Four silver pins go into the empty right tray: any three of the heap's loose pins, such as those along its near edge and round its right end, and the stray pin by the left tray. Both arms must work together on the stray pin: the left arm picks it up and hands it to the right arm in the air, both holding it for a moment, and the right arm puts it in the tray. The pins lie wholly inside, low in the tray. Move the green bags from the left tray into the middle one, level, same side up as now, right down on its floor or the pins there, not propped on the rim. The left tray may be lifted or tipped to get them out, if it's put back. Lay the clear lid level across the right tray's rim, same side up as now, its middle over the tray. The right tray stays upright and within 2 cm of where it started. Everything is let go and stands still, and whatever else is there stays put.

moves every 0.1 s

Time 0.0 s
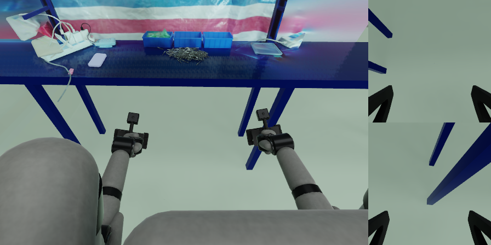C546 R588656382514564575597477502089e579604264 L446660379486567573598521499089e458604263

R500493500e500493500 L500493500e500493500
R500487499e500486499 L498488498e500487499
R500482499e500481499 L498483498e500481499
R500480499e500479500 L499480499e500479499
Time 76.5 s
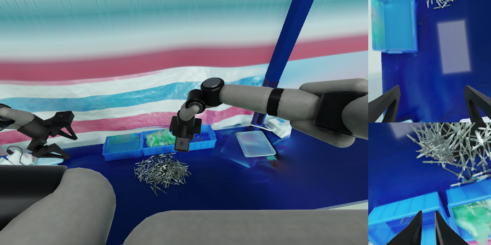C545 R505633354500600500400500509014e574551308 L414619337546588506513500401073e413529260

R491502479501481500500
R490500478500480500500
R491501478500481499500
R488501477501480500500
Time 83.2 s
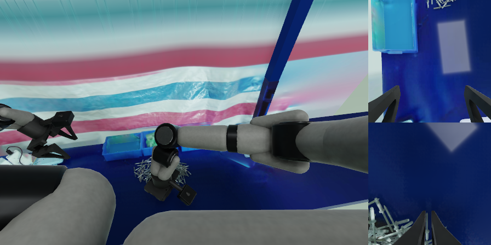C545 R488653316500600501448500414003e558566305 L414619337546588506513500401073e413529260

R500503500500501500495
R500500500
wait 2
R500480500500501501506
R500460500
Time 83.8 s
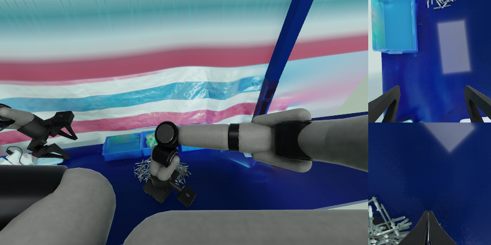C545 R487649314499600499448499415001e559564305 L414619337546588506513500401073e413529260

R503455514502506500500
R508462523502512499500
R513478528502518499500
R513488529502520500500
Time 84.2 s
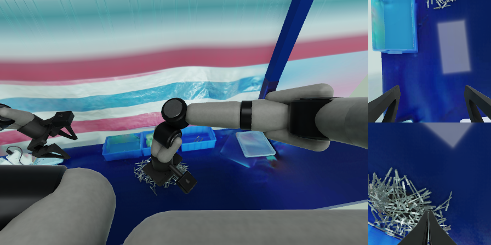C545 R490636321500600500433500426001e564554308 L414619337546588506513500401073e413529260

R513495527500520500500
R512496527500520500500
R512496529501520500500
R513497528501520499500
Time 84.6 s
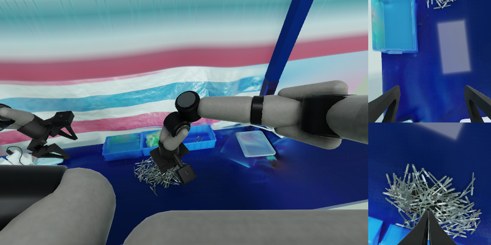C545 R494636330500600500415499447001e568553308 L414619337546588506513500401073e413529260

R513498528501520499500
R512497528501520500500
R512496528500521500500
R513497528500521500500
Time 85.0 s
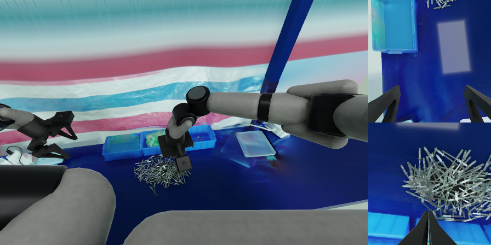C545 R497635341500600500404500473001e571552308 L414619337546588506513500401073e413529260

R513498527500520500500
R513498526500520500500
R512498525500520500500
R512499525500520500500
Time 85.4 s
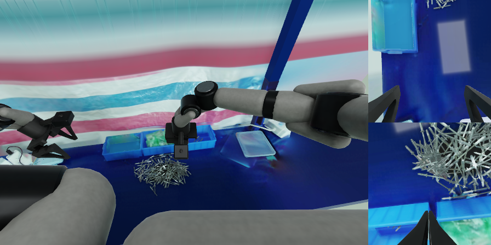C545 R502634351500600501400500501001e573552308 L414619337546588506513500401073e413529260

R512499525500521500500
R513499525499521500500
R512498524499520500500
R511498524500520500500
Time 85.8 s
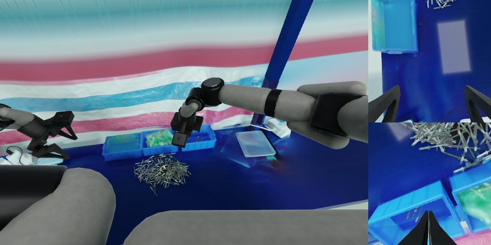C545 R507634361501600501405501530001e573553308 L414619337546588506513500401073e413529260

R509499523500520501500
R509500524500520501500
R507512521499517501500
R505520516499514501500
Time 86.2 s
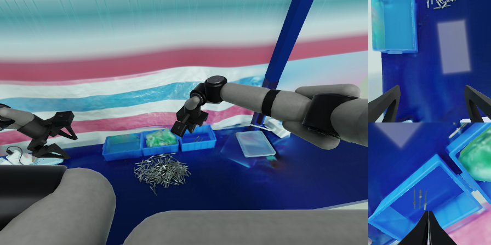C545 R511636371501600500416501554001e570555309 L414619337546588506513500401073e413529260

R502519510500509500500
R498516505500504501500
R495513504
R496513501
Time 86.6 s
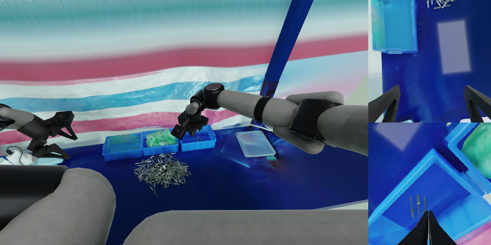C545 R512644372501600499419501559001e566558309 L414619337546588506513500401073e413529260

R497511500
R497508502
R498506503
R497506502
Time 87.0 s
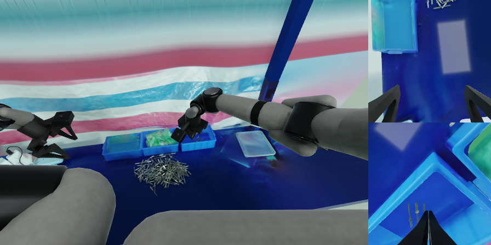C545 R512648372501600499419501559001e564559308 L414619337546588506513500401073e413529260

R497506501
R497506501
R498504502
R498501502
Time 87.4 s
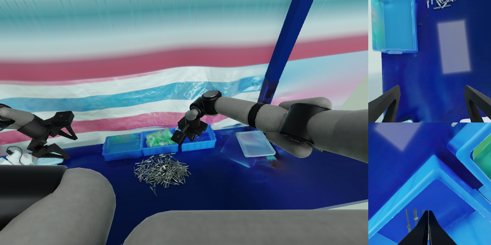C545 R512650372501600499419501559001e562560308 L414619337546588506513500401073e413529260

R498499502
R498498502
R498498502
R498499502
R499499502
hold
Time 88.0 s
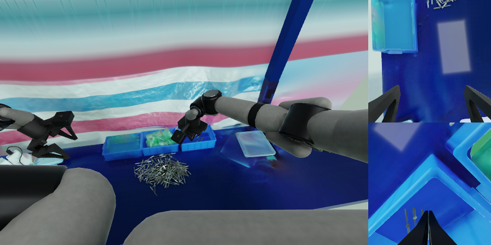C545 R512650372500600499419501559001e562560308 L414619337546588506513500401073e413529260

hold
hold
R499500501501500500514
R499500500501500500513
R500501500500500500508
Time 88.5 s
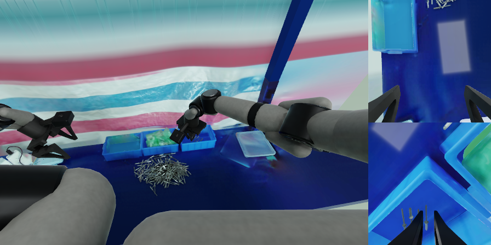C545 R510649373499600500419499558012e562560308 L414619337546588506513500401073e413529260

R502502500
R503503500
hold
R500480500
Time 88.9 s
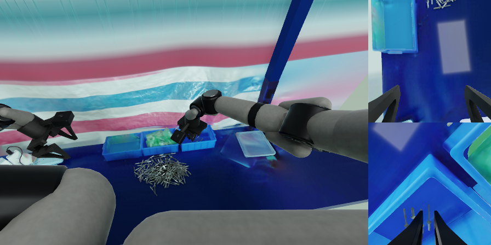C545 R511649372500600500419500559012e563559308 L414619337546588506513500401073e413529260

R500460500
R515454505500502499500
R532462508500506498500
R544484506499508497540
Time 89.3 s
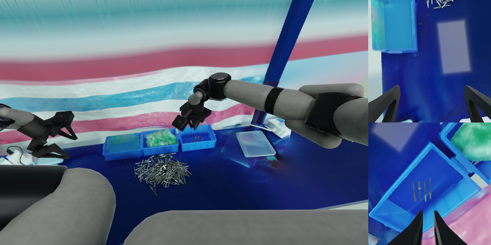C545 R515632374499600500421499562019e573553308 L414619337546588506513500401073e413529260

R545499504498508498540
R540504503497508498540
R537501504498508499529
R537500504498508500517
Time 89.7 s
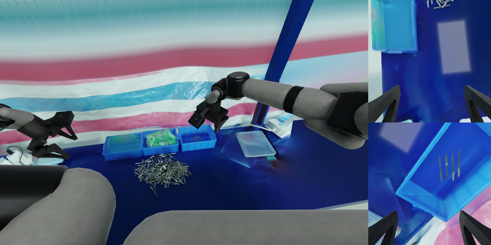C545 R531633375501600497428502569071e580552307 L414619337546588506513500401073e413529260

R539500505498508500506
R539500505498508499500
R539500505498508499500
R550501508499511498500
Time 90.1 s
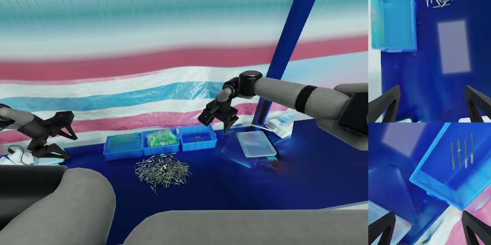C545 R537633375497600494431502572075e585551305 L414619337546588506513500401073e413529260

R562502511499513496500
R574502514499516495500
R500500500500500500500 B500500500
R500500500500500500500 B500500500
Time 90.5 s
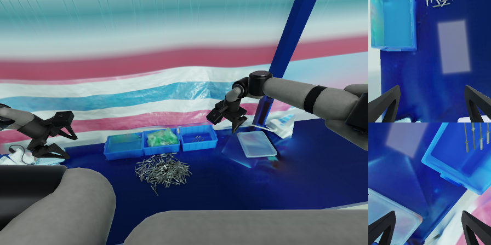C545 R544634375498600493434504575074e587551305 L414619337546588506513500401073e413529260

R488496500500497502500
R500497503
R504500502
hold
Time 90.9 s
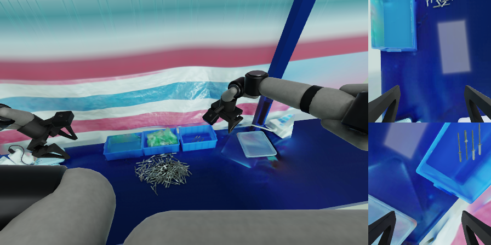C545 R542634376497600493433503574074e586551305 L414619337546588506513500401073e413529260

hold
hold
hold
hold
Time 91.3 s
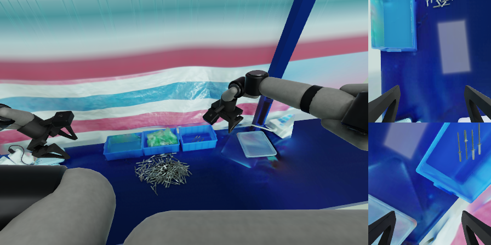C545 R542633376497600493433503574074e587551305 L414619337546588506513500401073e413529260

R508500489500506500500
R516500477500512499500
R528506476499515497500
R536510483498517497500
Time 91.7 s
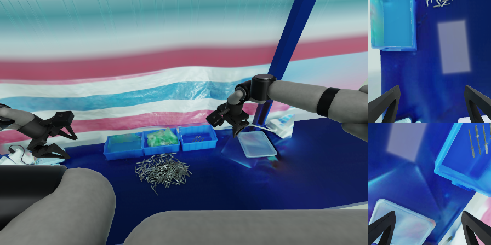C545 R548633370497600493446504584074e594549301 L414619337546588506513500401073e413529260

R537512495499517498500
R535515500498515498500
R524514501498511499500
R525512504499511499500
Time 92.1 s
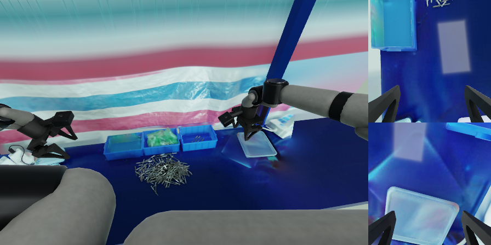C545 R561636370498600492463507593074e598549299 L414619337546588506513500401073e413529260

R525511505499512499500
R525512504499512499500
R512510500499506500500
R509508500499505500500
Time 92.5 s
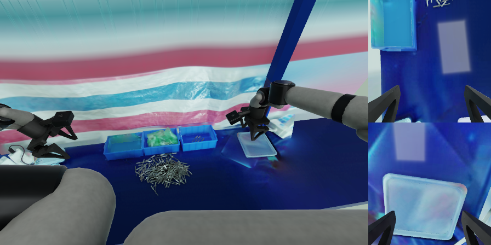C545 R569639372498600491475508596074e598550298 L414619337546588506513500401073e413529260

R511507502500506500500
R512507502500506500500
R508508500499505500500
R507507500499504500500
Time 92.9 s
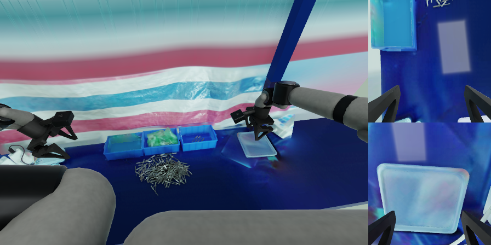C545 R574640374498600491482508598074e598551298 L414619337546588506513500401073e413529260

R504506500499503500500
R503506500499503500500
R504506500500503500500
R505506499500503499500
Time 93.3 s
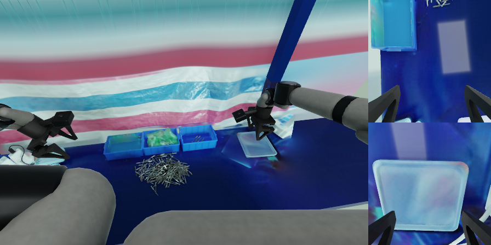C545 R576641374498600491486508599074e597551299 L414619337546588506513500401073e413529260

R504506499
R502505499
R499504499
R498503499
R498503499
R498504499
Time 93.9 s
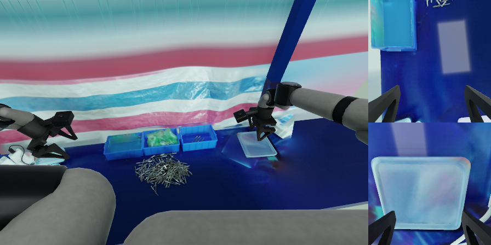C545 R577642374498600491488509599074e597552299 L414619337546588506513500401073e413529260

R498503499
R499502500
hold
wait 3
R498509509
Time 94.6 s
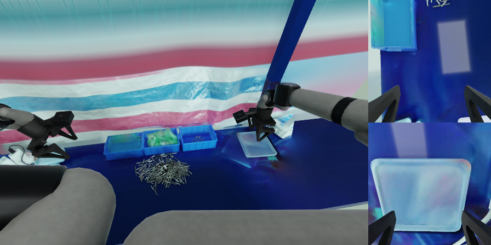C545 R577643375499600491488508599074e597552299 L414619337546588506513500401073e413529260

R495518519500499500500
R493520511
R500500500500500500500
R500500500500500500500
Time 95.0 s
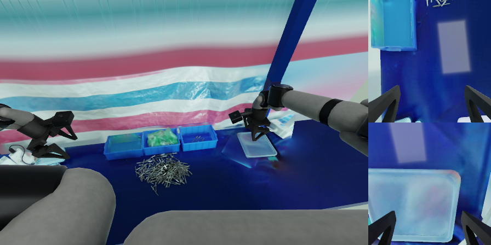C545 R573645377498600491486508599074e592554301 L414619337546588506513500401073e413529260

R510497507
R512499508
hold
hold
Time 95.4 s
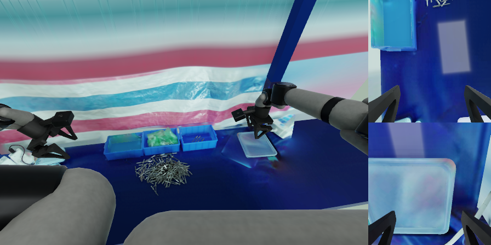C545 R577644379499600493487507599074e592554302 L414619337546588506513500401073e413529260

hold
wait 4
R495502498
R490503497499499500500
R486504497498498501500
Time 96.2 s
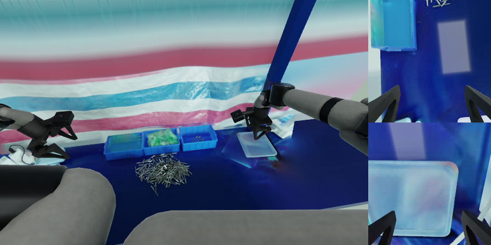C545 R575645379499600492487508599074e591554302 L414619337546588506513500401073e413529260

R485505497
R492510498
R498514499
R499517498
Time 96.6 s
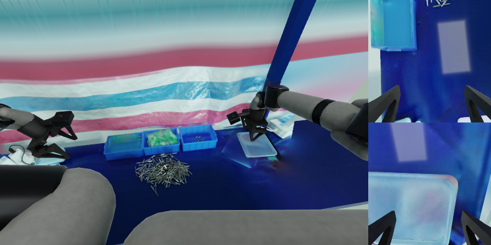C545 R573648378500600491486509599074e589556303 L414619337546588506513500401073e413529260

R498514500
R497511502
R497509501
R498507495
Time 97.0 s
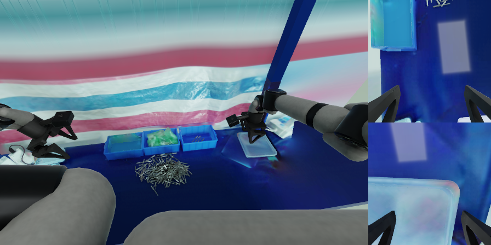C545 R572652379499600491485509598074e587558303 L414619337546588506513500401073e413529260

R500506491
R502504482
R508505473
R517505472499500500500
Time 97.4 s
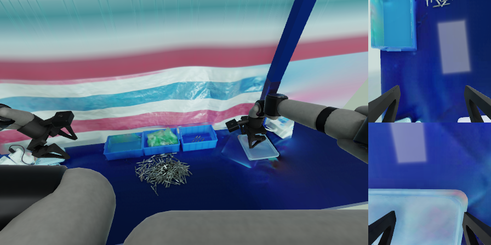C545 R572652372498600491483508598074e593557300 L414619337546588506513500401073e413529260

R526504475
R530503477499499500500
R526503478
R515504484
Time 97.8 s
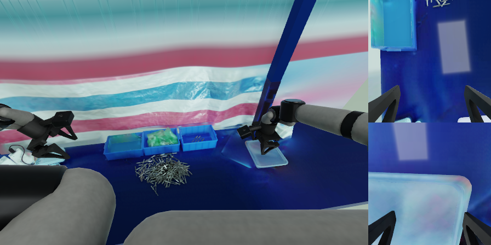C545 R582652365499600491482508598074e602554294 L414619337546588506513500401073e413529260

R510504485
R509503484
R510503484
R509503488
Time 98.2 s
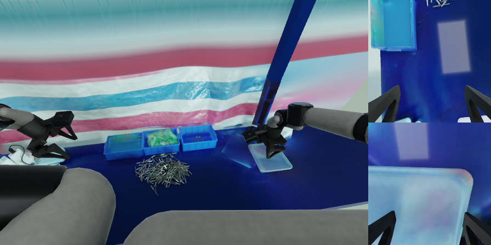C545 R585652361499600491482508598074e606552291 L414619337546588506513500401073e413529260

R504503489
R501503489
R503503489500502500500
R504503489500503500500
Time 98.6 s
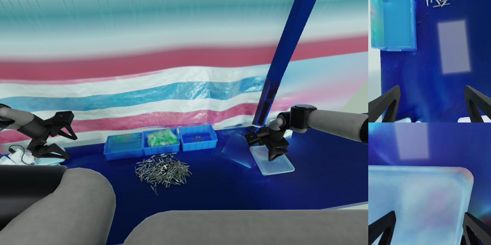C545 R586653358499600492482508598074e607551290 L414619337546588506513500401073e413529260

R503503489499503501500
R503503489499503501500
R502503492
R501503494
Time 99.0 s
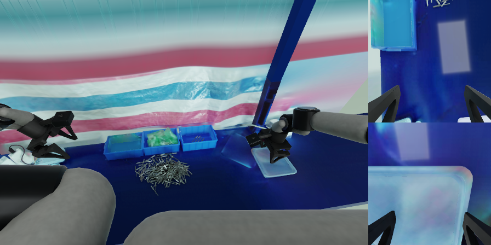C545 R587653356498600492484508598074e609550288 L414619337546588506513500401073e413529260

R500503496
R500503496
R500503496
R500503496
R500503496
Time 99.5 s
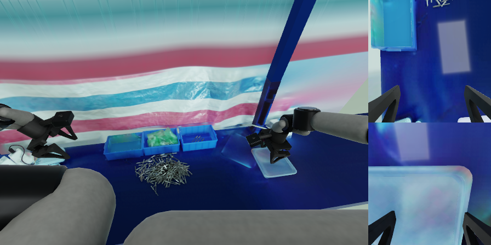C545 R587653355498600492485508599074e609550288 L414619337546588506513500401073e413529260

R500503497
R500503497
R500503497
R500503497
R500502497
R500502498
R500502498
R500502498
R500502498
R500502498
R500502498
R500502498
R500502499
R500502499
R500502499
R506502491
R512502482499499500500
R517502478499500499500
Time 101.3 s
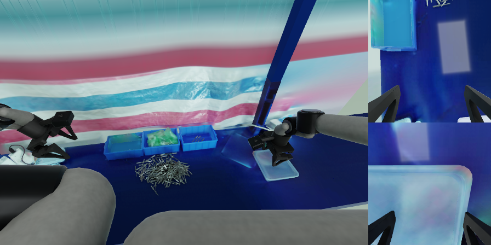C545 R588653352497600492484508598075e611548286 L414619337546588506513500401073e413529260

R520502478499503499500
R517502477500504499500
R516502477500505498500
R514502477499505498500
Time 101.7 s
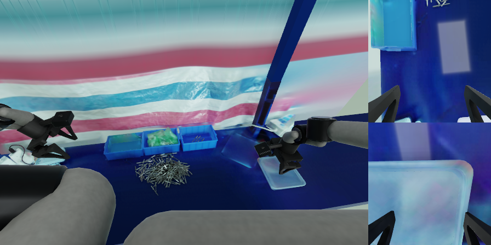C545 R592653343496600492488507599075e615545281 L414619337546588506513500401073e413529260

R513502477499504498500
R512502476499504499500
R512502475499505499500
R507502475499505498500
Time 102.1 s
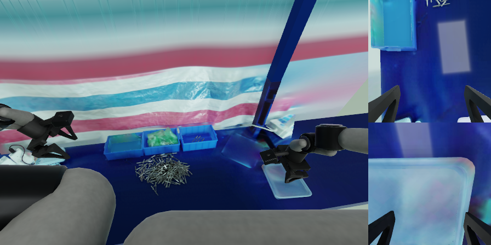C545 R594653335496600492493507599076e618541277 L414619337546588506513500401073e413529260

R502502475499504498500
R498502474499504499500
R496502473499504500500
R495502473499503500500
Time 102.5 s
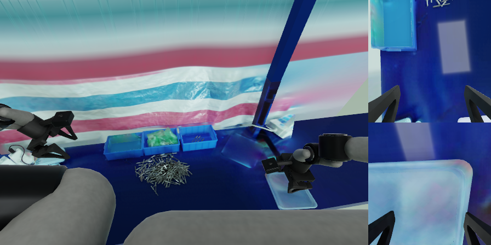C545 R594653326498600493498507600076e620539273 L414619337546588506513500401073e413529260

R494502473499503500500
R493502473499504501500
R492502474498504501500
R495492483
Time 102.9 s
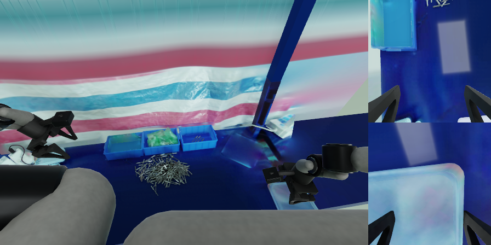C545 R592653317497600492502508600076e621536270 L414619337546588506513500401073e413529260

R500500500500500500500
R500500500500500500500
R504500506
R504505506
